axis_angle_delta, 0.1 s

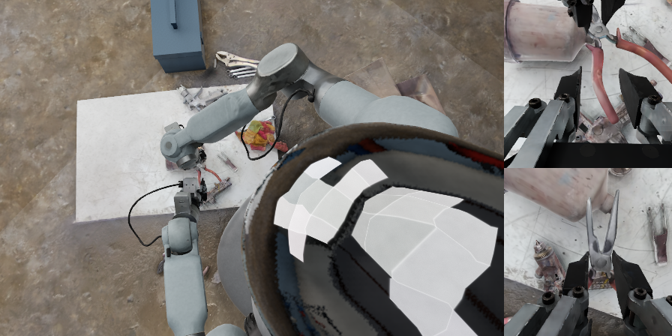R 404 16 129, 0 -1 -100, -34 -94 1, 19. L 361 59 146, 40 -47 -79, -76 -65 0, 31. Camera 126 29 1219, 11 -12 -99, -75 -66 0

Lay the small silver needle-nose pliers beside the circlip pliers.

right position: 0.0 0.0 0.0; rotation: 0.54 0.84 -0.02 0.1; gripper: 0.0
left position: 0.4 -0.3 -0.9; rotation: -0.24 0.11 -0.96 0.5; gripper: 3.1
